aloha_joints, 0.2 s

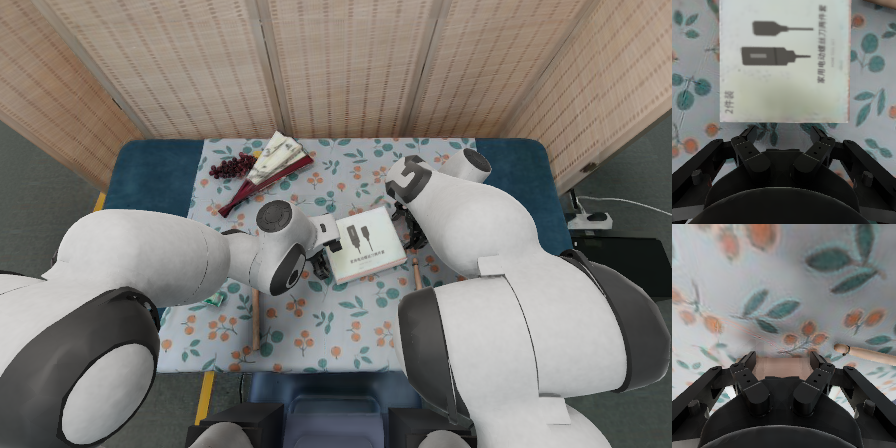R joints 26 36 -25 -115 47 132 -7, 555 -178 22, -12 32 -94, -94 -34 0, 83. L joints 10 26 -28 -140 7 170 4, 475 47 29, 8 -21 -98, -94 -34 0, 85. Camera 207 -11 879, 40 2 -92, 3 -100 -1
[0.181, 0.460, -0.483, -2.436, 0.123, 2.972, 0.070, 1.00, 0.457, 0.624, -0.429, -2.010, 0.825, 2.296, -0.129, 0.98]

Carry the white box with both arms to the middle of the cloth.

[0.146, 0.473, -0.463, -2.416, 0.129, 2.973, 0.051, 0.99, 0.476, 0.615, -0.425, -2.027, 0.833, 2.314, -0.117, 0.98]
